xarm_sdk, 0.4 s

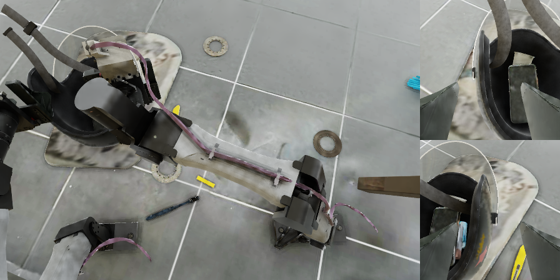R 364 177 276, 93 27 -25, 27 -96 -5, 75. L 316 392 282, 94 15 -30, 17 -99 3, 74. Camera 66 3 728, 30 -3 -95, -3 -100 2
right.set_servo_cartesian([364.4, 177.0, 276.0, -168.1, -75.3, 4.1])
right.set_gripper_position(728)
left.set_servo_cartesian([315.7, 391.6, 282.0, 173.8, -72.4, 15.6])
left.set_gripper_position(725)

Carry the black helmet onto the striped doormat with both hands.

right.set_servo_cartesian([355.5, 178.4, 289.7, -166.4, -76.1, 1.2])
right.set_gripper_position(731)
left.set_servo_cartesian([310.0, 389.2, 300.8, 175.9, -74.0, 12.5])
left.set_gripper_position(734)
